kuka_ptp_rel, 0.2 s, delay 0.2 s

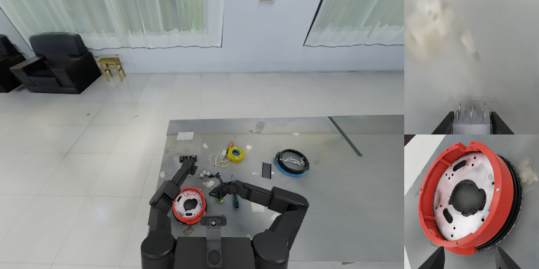R joints -57 41 76 -114 -100 -16 41, 357 -11 165, 5 78 -63, 64 -51 -57, 42. L joints 50 -14 -46 57 37 6 -85, 578 150 34, 13 2 -99, -36 -93 -7, 30. Camera -91 21 1158, 69 3 -72, 2 -100 -2

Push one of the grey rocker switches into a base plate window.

R: GRIP(42.0)
L: PTP_REL {A1 -0.45, A2 2.11, A3 1.02, A4 -0.44, A5 -3.36, A6 14.40, A7 -1.96}
L: GRIP(0.0)
